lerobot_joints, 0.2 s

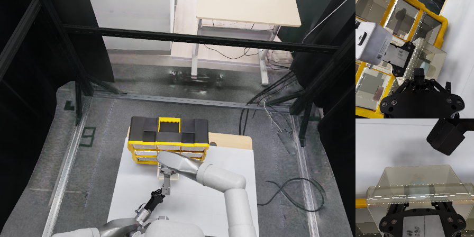R joints 80 -6 -114 -59 -13 -23 60, 416 77 66, 6 1 -100, -7 100 1, 33. L joints -7 48 81 -94 25 6 55, 321 88 97, 86 -51 3, -22 -43 -88, 0. Camera 56 15 1346, 48 3 -87, 10 -99 2
{"right_j1.pos": 79.5, "right_j2.pos": -6.3, "right_j3.pos": -113.7, "right_j4.pos": -59.0, "right_j5.pos": -13.3, "right_j6.pos": -23.3, "right_j7.pos": 60.4, "right_grip.pos": 48, "left_j1.pos": -7.0, "left_j2.pos": 47.7, "left_j3.pos": 81.5, "left_j4.pos": -93.7, "left_j5.pos": 25.1, "left_j6.pos": 5.7, "left_j7.pos": 55.2, "left_grip.pos": 0}

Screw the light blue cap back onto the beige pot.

{"right_j1.pos": 79.4, "right_j2.pos": -6.3, "right_j3.pos": -113.6, "right_j4.pos": -59.0, "right_j5.pos": -13.4, "right_j6.pos": -23.2, "right_j7.pos": 60.4, "right_grip.pos": 66, "left_j1.pos": -7.0, "left_j2.pos": 47.7, "left_j3.pos": 81.5, "left_j4.pos": -93.7, "left_j5.pos": 25.1, "left_j6.pos": 5.7, "left_j7.pos": 55.2, "left_grip.pos": 1}
